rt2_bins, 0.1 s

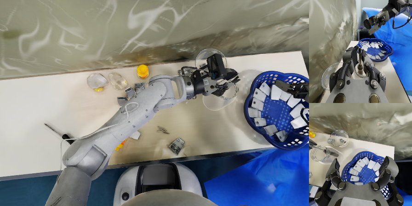R 444 -425 229, 79 21 -58, 27 -96 1, 121. L 441 -242 220, 17 -98 1, -98 -17 1, 7. Camera 233 27 797, 22 -1 -97, -2 -100 0

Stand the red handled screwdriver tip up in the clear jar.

0 128 128 128 128 128 128 0 128 128 126 128 128 128 255
